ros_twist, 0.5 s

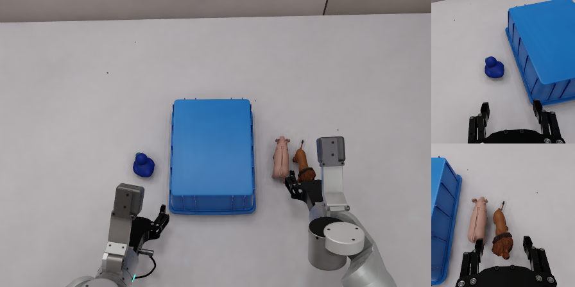R 523 -185 72, 77 2 -64, 2 -100 0, 59. L 468 134 63, 81 -16 -56, -19 -98 0, 65. Camera 106 7 1078, 44 -1 -90, -3 -100 0

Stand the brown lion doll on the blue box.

right_twist: {linear: {x: 0.016, y: 0.000, z: -0.036}, angular: {x: 0.01, y: 0.00, z: 0.00}}
right_gripper: {position: 0.020}
left_twist: {linear: {x: 0.139, y: 0.036, z: 0.023}, angular: {x: 0.09, y: 0.27, z: -0.86}}
left_gripper: {position: 0.066}
